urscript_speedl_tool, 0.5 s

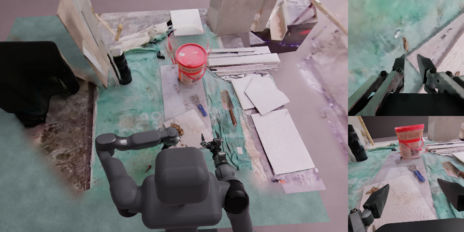R 204 1245 533, -19 28 94, 98 0 20, 88. L -68 1402 483, -11 99 8, 56 0 83, 22. Camera 1442, -1 88 47, 100 2 0

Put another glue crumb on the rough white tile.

speedl(in_tool([0.000, 0.000, 0.000, 0.00, 0.00, 0.00]), a=5) # right
rq_move(0) # right
speedl(in_tool([0.014, -0.015, 0.018, 0.00, 0.00, -0.02]), a=5) # left
rq_move(188) # left
